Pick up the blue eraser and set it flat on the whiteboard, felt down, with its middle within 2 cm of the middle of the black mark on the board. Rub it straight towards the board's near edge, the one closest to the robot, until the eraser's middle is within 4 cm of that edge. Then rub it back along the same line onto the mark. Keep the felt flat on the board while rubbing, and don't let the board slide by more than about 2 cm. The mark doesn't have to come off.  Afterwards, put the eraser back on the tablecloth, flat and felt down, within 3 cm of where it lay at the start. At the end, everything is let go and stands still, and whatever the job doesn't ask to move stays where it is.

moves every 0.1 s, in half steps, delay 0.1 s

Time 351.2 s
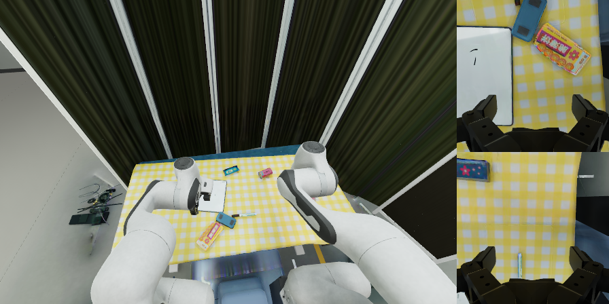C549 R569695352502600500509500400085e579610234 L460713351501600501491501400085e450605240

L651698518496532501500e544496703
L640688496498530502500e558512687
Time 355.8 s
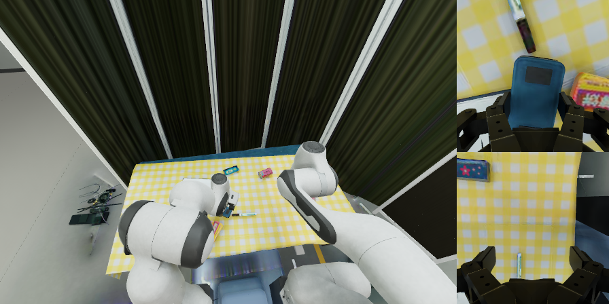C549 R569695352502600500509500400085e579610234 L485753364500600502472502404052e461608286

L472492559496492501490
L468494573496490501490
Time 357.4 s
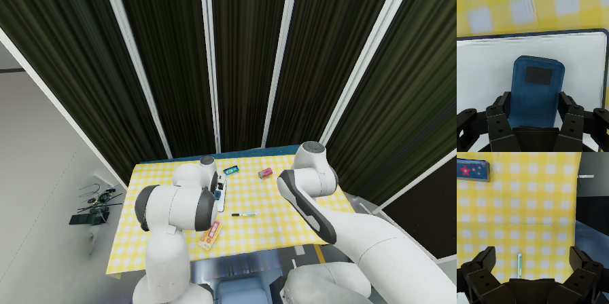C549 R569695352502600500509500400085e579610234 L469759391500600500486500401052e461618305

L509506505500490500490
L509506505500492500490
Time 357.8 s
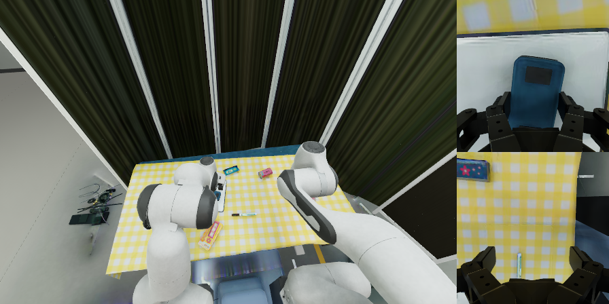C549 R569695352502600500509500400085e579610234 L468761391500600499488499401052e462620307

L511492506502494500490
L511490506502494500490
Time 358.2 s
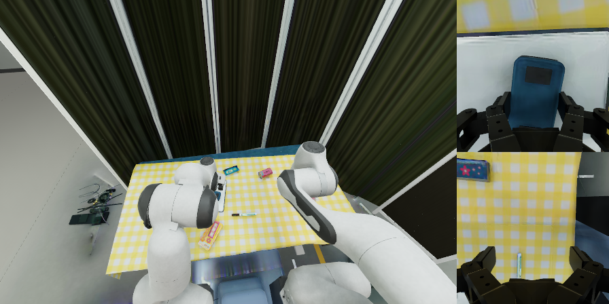C549 R569695352502600500509500400085e579610234 L468762391500600499488499401052e462620307

L510490503
L510492501
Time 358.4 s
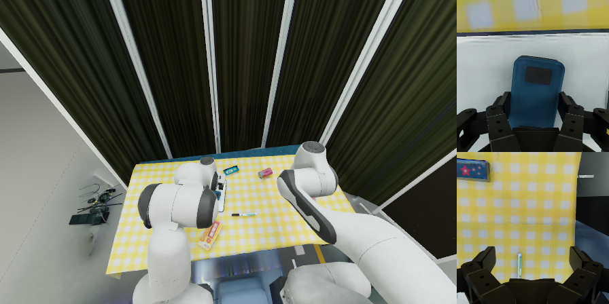C549 R569695352502600500509500400085e579610234 L469761392500600499490499401052e462620307

L508494497
L506494497
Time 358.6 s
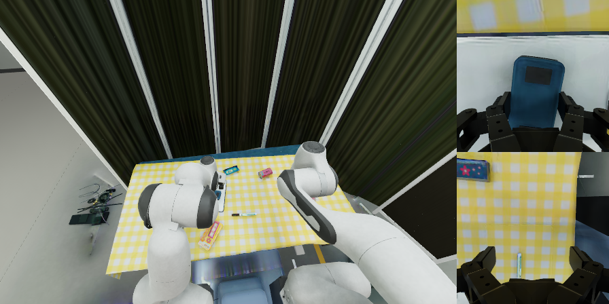C549 R569695352502600500509500400085e579610234 L469761392500600499491500400052e462620307

L502496496
L499496496
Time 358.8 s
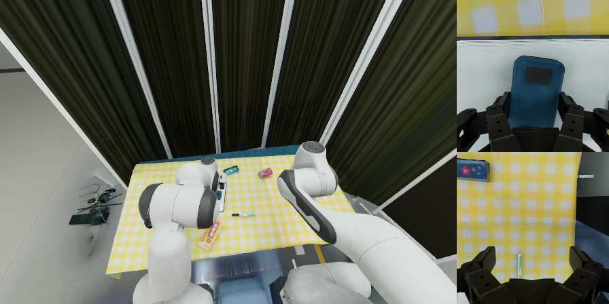C549 R569695352502600500509500400085e579610234 L470761392500600500491500400052e462620307

L496496498
L494496497
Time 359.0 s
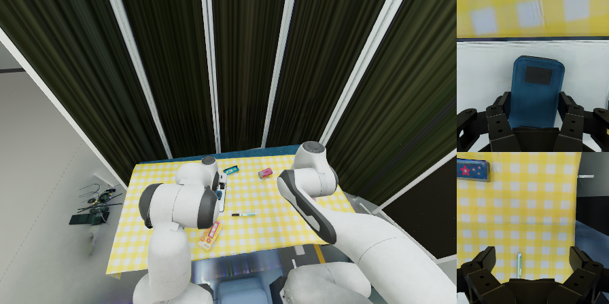C549 R569695352502600500509500400085e579610234 L470761392500600500491500400052e462620307

L496496498
L497496496
L499498496
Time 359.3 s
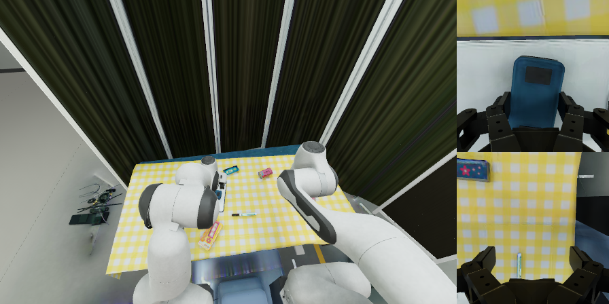C549 R569695352502600500509500400085e579610234 L470761393500600500491500400052e462620307

L499500494
L499500494
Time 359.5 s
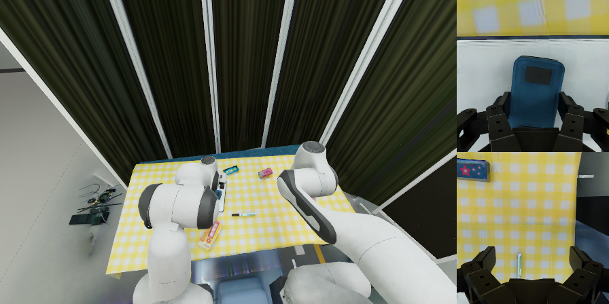C549 R569695352502600500509500400085e579610234 L470760393500600500491500400052e462620307

L499500494
L499500494
L499500496
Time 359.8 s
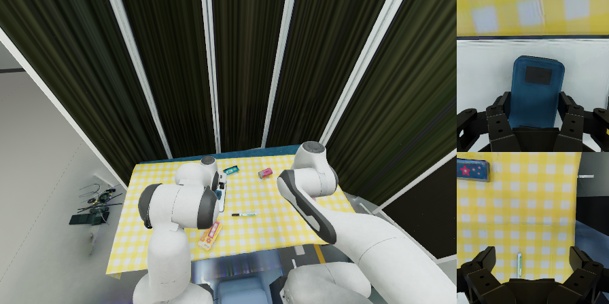C549 R569695352502600500509500400085e579610234 L470761392500600500491500400052e462620307

hold
hold
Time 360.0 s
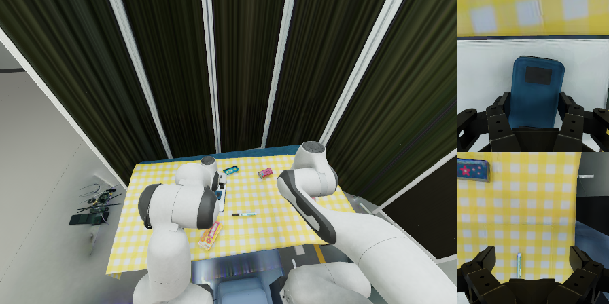C549 R569695352502600500509500400085e579610234 L470761392500600500491500400052e462620307

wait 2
L501502504500500500490
L503508506500498500490
L503512506
L503516506
L501520506
L501524506
L496526498
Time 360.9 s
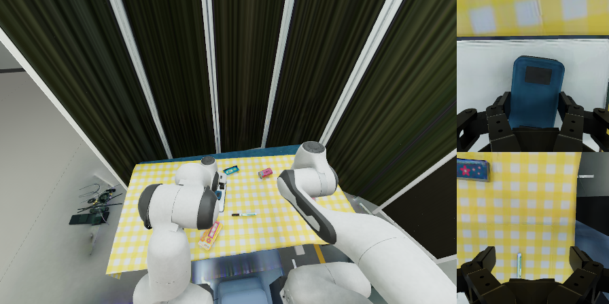C549 R569695352502600500509500400085e579610234 L470761392500600499491499400052e462620307

L492528487
L493528475
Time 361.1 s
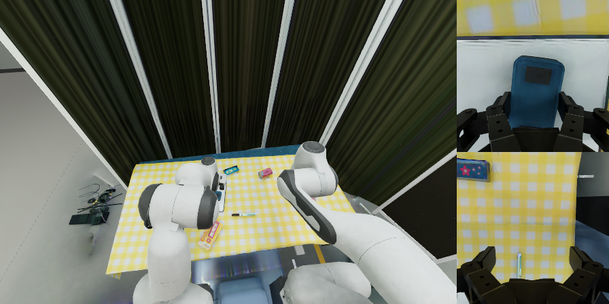C549 R569695352502600500509500400085e579610234 L470762391500600499491499400052e462620307

L492526469
L493524459
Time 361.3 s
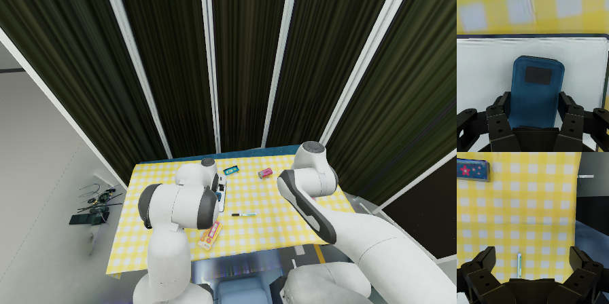C549 R569695352502600500509500400085e579610234 L469762389500600499491499400052e462619306

L493526447
L494524441
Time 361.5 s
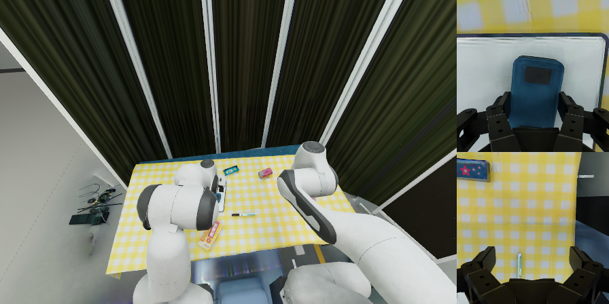C549 R569695352502600500509500400085e579610234 L469762388500600500491500400052e462619305

L494522437
L496518435
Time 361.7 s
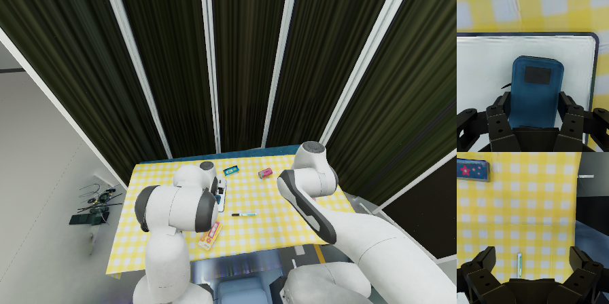C549 R569695352502600500509500400085e579610234 L468762384500600500492500400051e461617304

L496520435
L496522435
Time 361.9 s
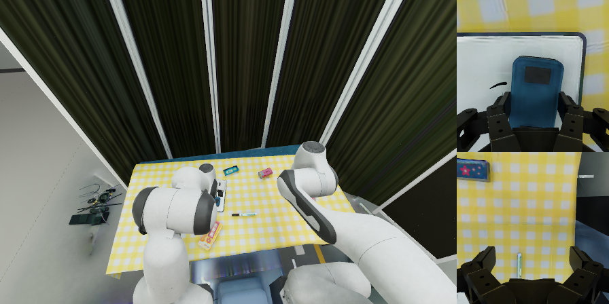C549 R569695352502600500509500400085e579610234 L468762381500600500491500400051e461616302

L496524437
L496522439
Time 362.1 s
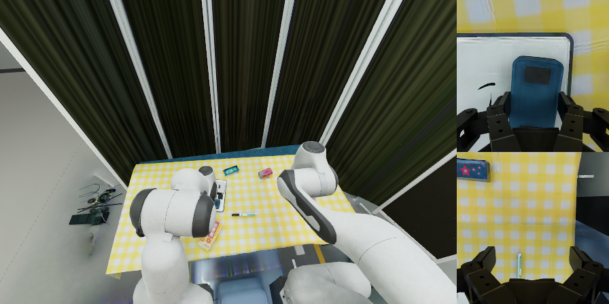C549 R569695352502600500509500400085e579610234 L468762377500600500491500400051e461615300

L496526439
L496528453
